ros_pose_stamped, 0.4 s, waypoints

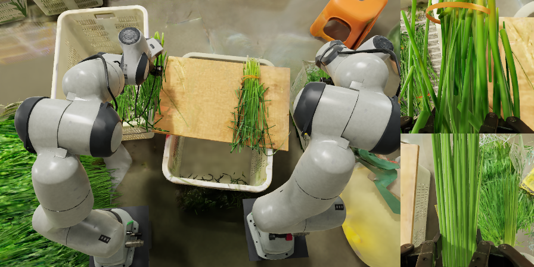R 493 -602 459, 9 2 -100, -7 -100 -3, 45. L 624 151 437, 16 -3 -99, -16 -99 0, 53. Camera -27 -32 1526, 32 -2 -95, -7 -100 0
right_pose: {position: {x: 0.4926, y: -0.6022, z: 0.4589}, orientation: {x: -0.998, y: 0.033, z: -0.045, w: 0.012}}
right_gripper: {position: 0.0455}
left_pose: {position: {x: 0.6238, y: 0.1513, z: 0.4374}, orientation: {x: 0.993, y: -0.080, z: 0.082, w: 0.007}}
left_gripper: {position: 0.0529}

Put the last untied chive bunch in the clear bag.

right_pose: {position: {x: 0.5166, y: -0.6676, z: 0.3620}, orientation: {x: -0.999, y: 0.001, z: -0.051, w: 0.000}}
right_gripper: {position: 0.0049}
left_pose: {position: {x: 0.6853, y: 0.2618, z: 0.4258}, orientation: {x: 0.994, y: -0.041, z: 0.099, w: 0.006}}
left_gripper: {position: 0.0126}
